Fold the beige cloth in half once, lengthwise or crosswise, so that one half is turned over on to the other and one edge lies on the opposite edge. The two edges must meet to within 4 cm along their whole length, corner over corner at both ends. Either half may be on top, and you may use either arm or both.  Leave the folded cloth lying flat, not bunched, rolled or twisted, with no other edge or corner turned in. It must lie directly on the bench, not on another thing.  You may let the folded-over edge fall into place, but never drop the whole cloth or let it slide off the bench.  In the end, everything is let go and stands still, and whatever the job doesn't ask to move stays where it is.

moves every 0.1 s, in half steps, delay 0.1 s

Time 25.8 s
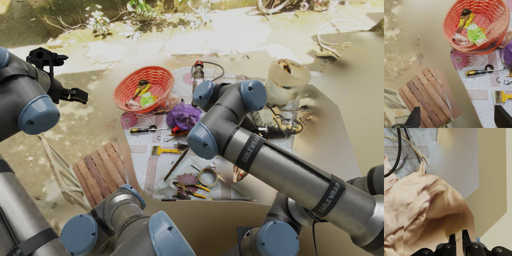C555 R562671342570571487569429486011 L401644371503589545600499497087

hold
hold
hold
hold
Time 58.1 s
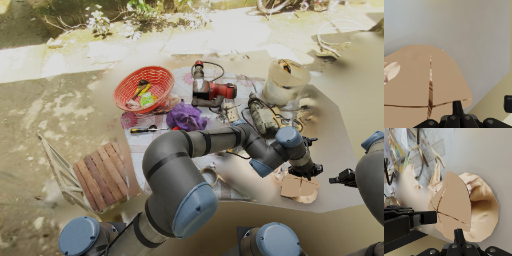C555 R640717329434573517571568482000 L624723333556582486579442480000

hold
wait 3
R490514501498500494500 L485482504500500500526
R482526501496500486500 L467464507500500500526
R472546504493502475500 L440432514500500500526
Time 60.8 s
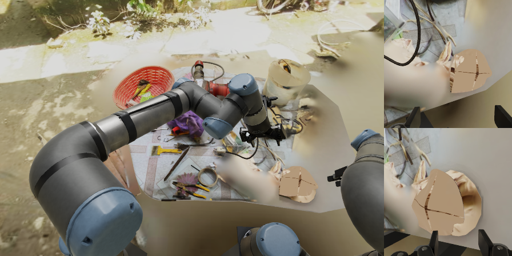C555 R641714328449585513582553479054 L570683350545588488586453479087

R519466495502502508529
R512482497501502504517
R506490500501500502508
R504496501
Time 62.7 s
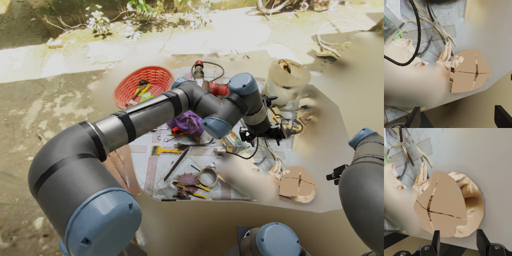C555 R638716329452587512584550479047 L570682350545588488586453479087

R446592515496500476460
R459580511497500480465
R471572506498500484481
R480562503497500490491
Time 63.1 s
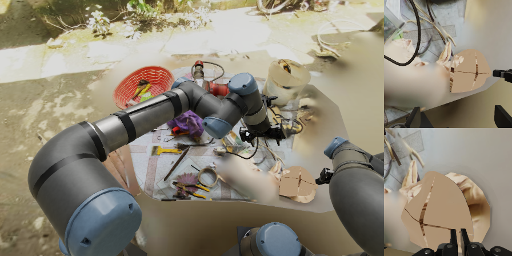C555 R631727332460591510588541478008 L570682350545588488586453479087

R488554501498500494493
R492550500
R496546499
R496540499
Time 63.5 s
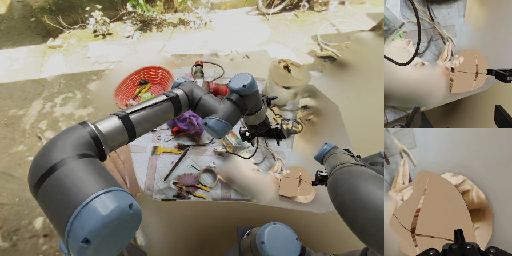C555 R630733332463593510590538477000 L570682350545588488586453479087

R498536499
R498528499
R498518499
R498512499
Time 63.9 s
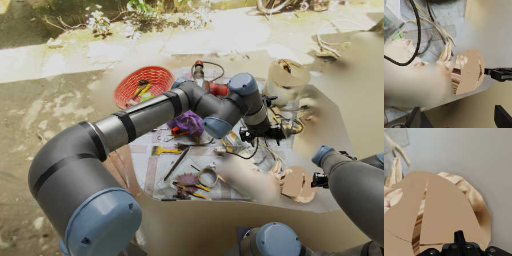C555 R630738332464593510590538477000 L570682350545588488586453479087

R498506499
R499486498
R501468498
R511432495501500504516
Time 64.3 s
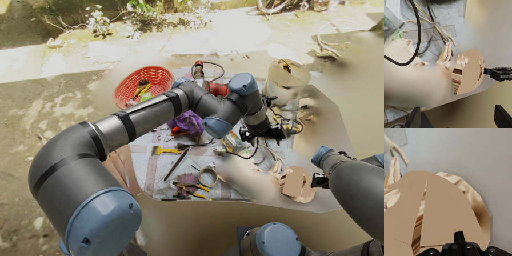C555 R630738332463593509590538477000 L570682350545588488586453479087

R522402496502500508516
R539382491505500517540
R553370488507500525540
R562376483507500527540
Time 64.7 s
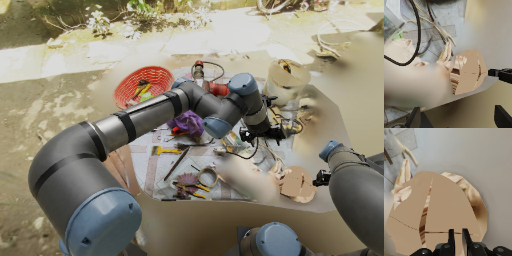C555 R632729331460591510588541477015 L570682350545588488586453479087

R566384482508500529540
R560404484507500525540
R554420485506500521540
R539444489504500515536
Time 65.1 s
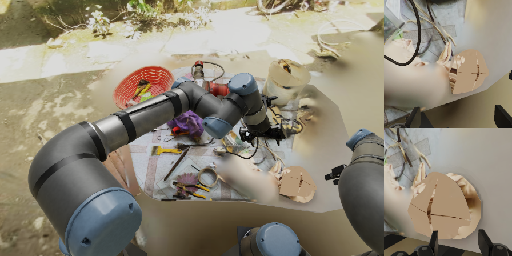C555 R639716330451586512584550478051 L570682350545588488586453479087

R525464493503500510532
R514480496502500506519
R506490498501500502508
R502496499
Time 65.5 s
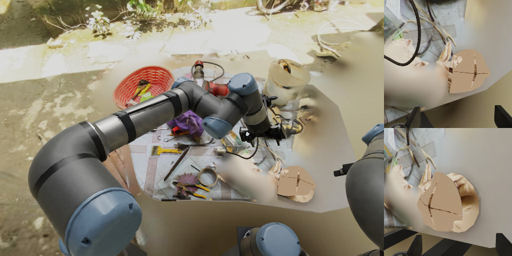C555 R643709328446583514580556479087 L570682350545588488586453479087

hold
hold
hold
hold
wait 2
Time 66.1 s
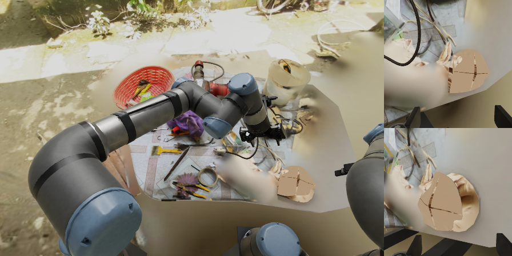C555 R644709328446583514580556479087 L570682350545588488586453479087

hold
hold
hold
hold
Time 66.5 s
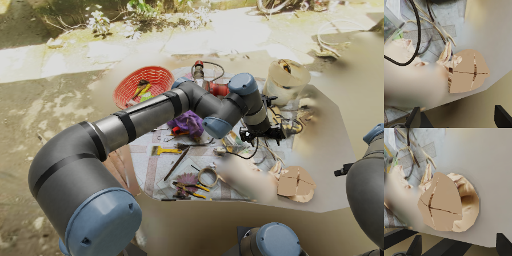C555 R644709328446583514580556479087 L570682350545588488586453479087

hold
hold
hold
hold
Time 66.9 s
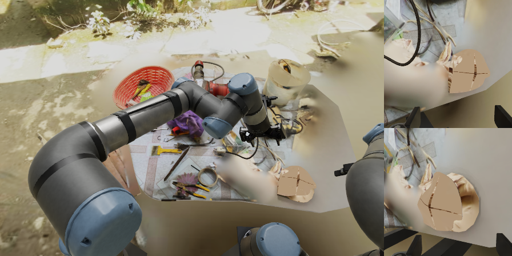C555 R644709328446583514580556479087 L570682350545588488586453479087

done
